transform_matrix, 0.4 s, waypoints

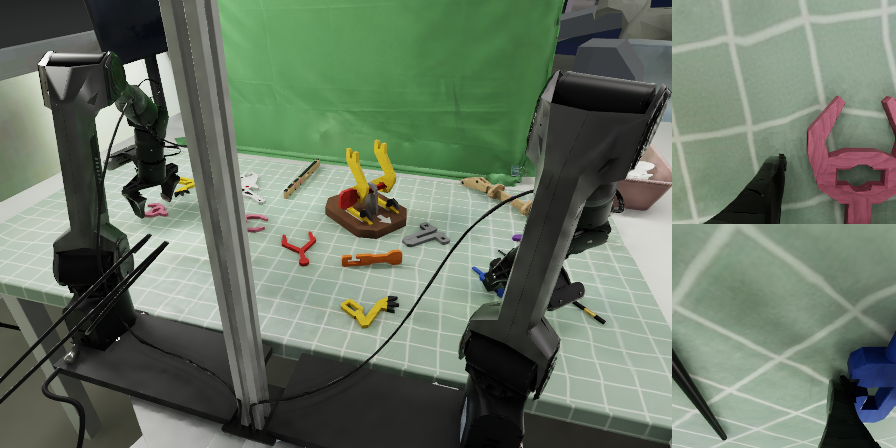R 287 -314 15, 36 35 -86, -71 71 -1, 34. L 332 470 25, 3 26 -97, 99 -15 -1, 79. Camera -390 -207 531, 81 25 -54, 29 -96 0
right matrix: -0.608 -0.707 0.361 0.287 -0.612 0.707 0.354 -0.314 -0.506 -0.006 -0.863 0.015; gripper: 0.034
left matrix: 0.152 0.988 0.027 0.332 0.954 -0.154 0.256 0.470 0.257 -0.013 -0.966 0.025; gripper: 0.079

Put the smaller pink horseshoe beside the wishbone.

right gripper: 0.033
left matrix: 0.141 0.989 0.043 0.333 0.955 -0.147 0.258 0.475 0.262 0.004 -0.965 0.012; gripper: 0.080
